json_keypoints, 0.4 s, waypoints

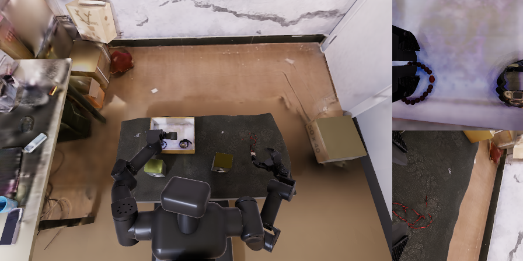R 377 -438 173, 75 33 -58, 41 -91 1, 82. L 514 203 20, 14 0 -99, -99 0 -14, 6. Camera 62 -24 1437, 35 -2 -94, -3 -100 1
{"right": {"points": [287.7, -477.4, 242.6, 356.2, -391.2, 172.5, 398.4, -484.5, 173.8]}, "left": {"points": [497.4, 202.5, 139.0, 501.4, 203.0, 18.4, 527.5, 203.0, 22.1]}}

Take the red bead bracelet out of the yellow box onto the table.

{"left": {"points": [498.8, 201.9, 280.4, 505.3, 202.4, 160.2, 525.1, 202.4, 162.9]}}
